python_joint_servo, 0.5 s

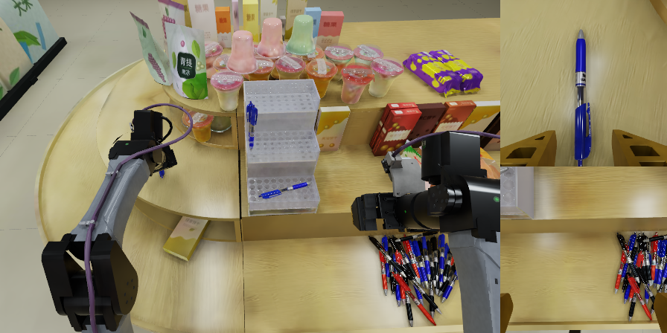R joints -12 76 99 -84 -5 -10, 272 -274 309, 49 -1 -87, -1 -100 1, 93. L joints -2 116 111 -44 -14 -17, 538 251 205, 63 22 -75, 34 -94 1, 33. Camera 2 0 777, 66 -2 -75, -4 -100 -1
right.servo_j([-0.217, 1.330, 1.721, -1.458, -0.094, -0.183])
right.gripper.move(0.093)
left.servo_j([-0.028, 2.028, 1.929, -0.774, -0.242, -0.294])
left.gripper.move(0.033)

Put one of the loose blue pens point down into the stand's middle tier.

left.servo_j([0.015, 2.211, 2.039, -0.694, -0.193, -0.235])
left.gripper.move(0.032)
